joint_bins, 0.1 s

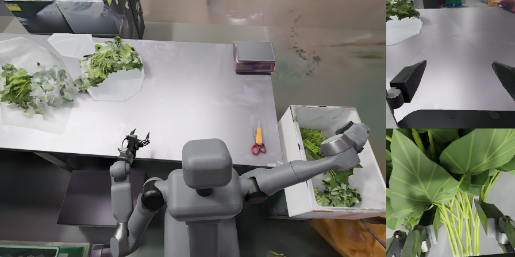R joints -73 -38 -24 70 -107 -8 60, 246 -732 67, 7 5 -100, -64 77 -1, 49. L joints 97 -59 -71 -135 -40 34 23, 416 335 131, 92 -25 -29, -27 -96 -1, 88. Camera -182 50 1251, 47 -2 -88, -5 -100 -1

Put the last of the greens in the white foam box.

125 132 130 129 126 129 123 129 128 128 128 128 128 128 128 255
